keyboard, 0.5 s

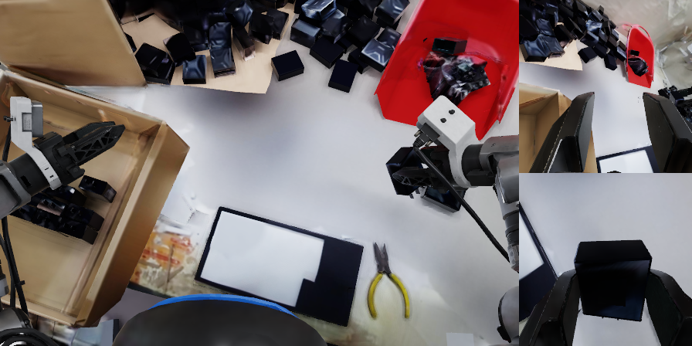R 219 620 227, -52 81 26, 70 22 68, 42. L -198 548 255, 74 22 64, 59 -67 -44, 36. Camera 753, 0 94 33, 100 0 0

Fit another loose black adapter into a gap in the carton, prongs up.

R> a21 r14 w13 i3 e1 j9 x42 L> d19 r7 w9 i3 e1 l9 x1
